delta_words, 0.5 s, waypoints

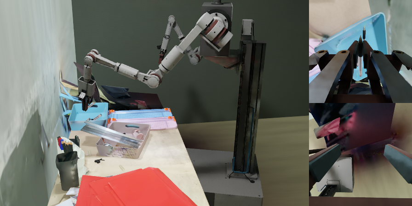R 44 630 2603, -24 97 4, 18 0 98, 78. L -392 721 1897, -18 93 31, -92 -27 29, 8. Base. Camera 857, 0 34 94, 100 0 0

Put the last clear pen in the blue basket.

R right 0 L left 38 down 79 away 61 tipaway 1 ccw 3 tipleft 1 close 6 B500500500
